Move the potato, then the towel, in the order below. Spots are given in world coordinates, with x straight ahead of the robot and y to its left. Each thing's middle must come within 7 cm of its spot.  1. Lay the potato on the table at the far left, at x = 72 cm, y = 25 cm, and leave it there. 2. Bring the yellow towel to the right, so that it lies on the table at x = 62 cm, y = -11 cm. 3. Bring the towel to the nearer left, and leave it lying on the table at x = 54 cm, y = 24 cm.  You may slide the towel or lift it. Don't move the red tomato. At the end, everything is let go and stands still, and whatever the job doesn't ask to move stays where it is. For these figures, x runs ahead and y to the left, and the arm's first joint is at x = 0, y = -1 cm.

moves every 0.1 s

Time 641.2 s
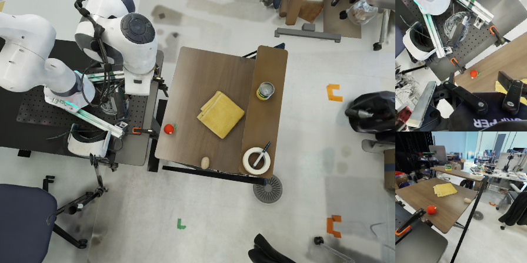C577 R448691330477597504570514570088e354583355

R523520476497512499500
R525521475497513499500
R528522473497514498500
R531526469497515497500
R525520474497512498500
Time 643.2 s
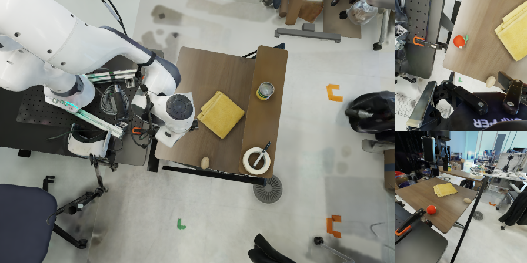C577 R479727300491600505598508516088e397591336

R526522475498512498500
R527525475498513498500
R529526474498514498500
R533529471498516497500
R527523476499512497500
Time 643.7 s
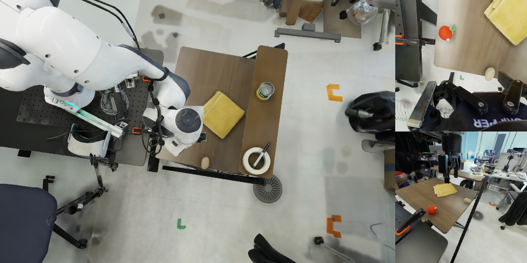C577 R488737291495600503600505499088e408599330

R528526476499513497500
R529528476499514497500
R532531474498516496500
R527525479499513497500
R526529479499511498500
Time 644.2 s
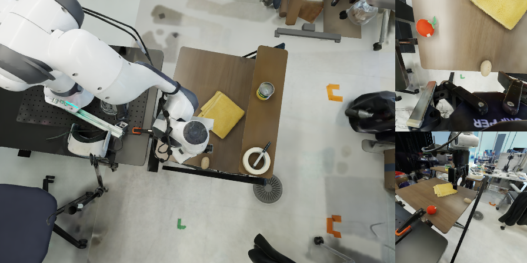C577 R495747284498600501599502484088e416607326

R527532479499509498500
R529536477499508498500
R524529481500506498500
R522530483500505498500
R520527484500504499500
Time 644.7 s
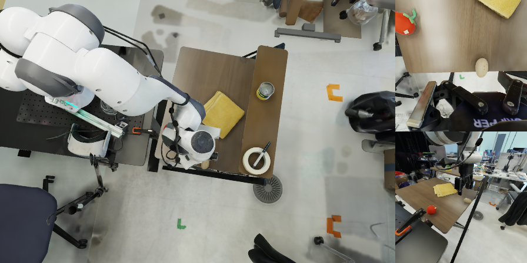C577 R501758279499600500598501478088e424617322

R519525485500503499500
R518523486
R516520487
R514515489
R512512490
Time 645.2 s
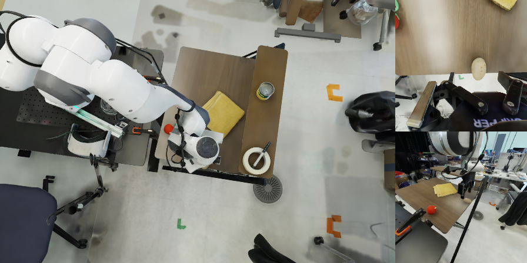C577 R504766276499600500597501478088e428624320

R511510491
R510509492
R510509492
R510509493
R509508493
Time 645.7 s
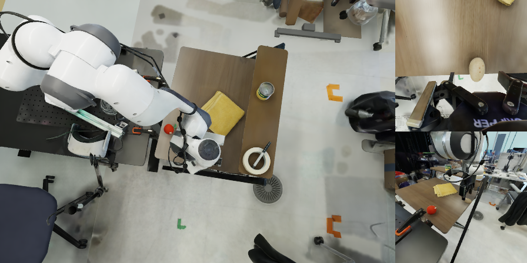C577 R506770274499600500597501477088e429628319

R508505494
R507503495
R506501495
R506500496
R505499496
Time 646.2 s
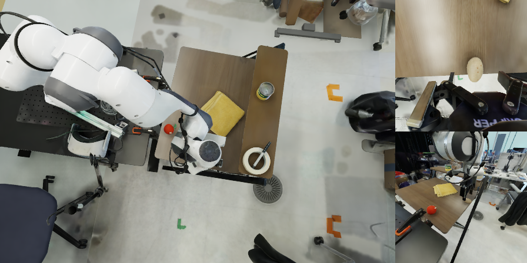C577 R507771273499600500597501477088e430629319

R503500498
hold
hold
hold
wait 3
R499504501500499500495
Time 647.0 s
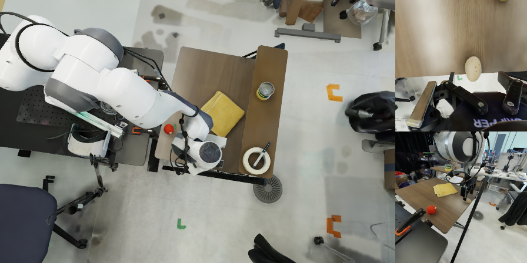C577 R508771273500600500597500476088e430630318

R499509501500499500495
R499516501500499500488
R500521500500499500492
R502522500500499499489
R503520499
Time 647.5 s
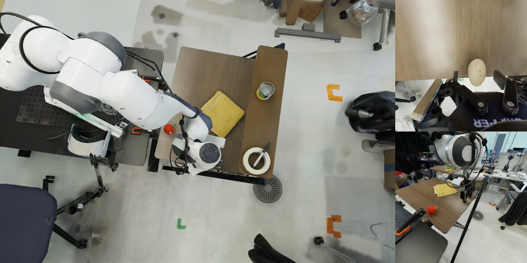C577 R507776273499600501597501476073e431633318

R504514499500500498460
R504507499500500498460
R504503498500499499460
R504500499500499499460
R503500499500499499460
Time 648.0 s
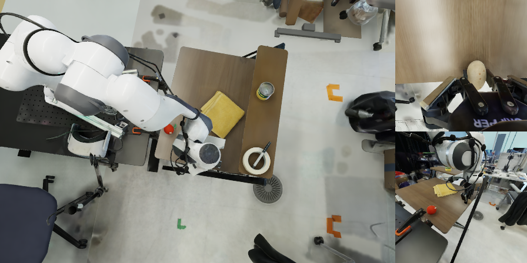C577 R507779273499600501597501476036e432636317

R502500499500499499460
R501501500500499499469
R501501500500500499471
R501501500500500499471
R501500500500500499471
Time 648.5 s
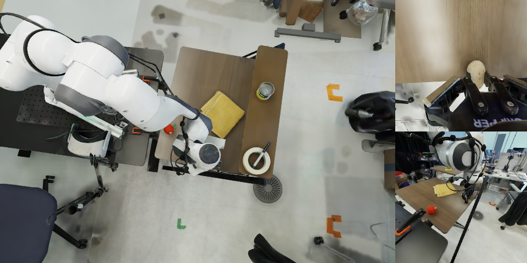C577 R508779273500600501597500476029e432636317

hold
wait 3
R499493501
R499486501
R499471502
R499457504
